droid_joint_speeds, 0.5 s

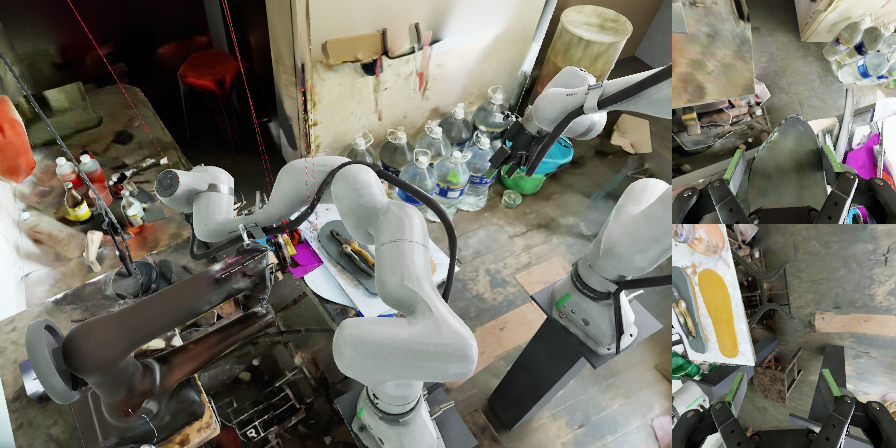R joints 27 -27 -36 -162 14 139 -14, 364 -270 180, 5 41 -91, 0 -91 -41, 90. L joints 149 -82 -105 -88 -110 99 69, 730 455 33, 34 -33 -88, -16 -94 29, 90. Camera -266 591 1173, 55 -30 -78, -47 -88 1

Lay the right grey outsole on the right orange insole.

[0.00, 0.00, 0.00, 0.00, 0.00, 0.00, 0.00, 0.00, -0.02, 0.00, 0.00, -0.04, -0.01, 0.00, 0.02, 0.00]
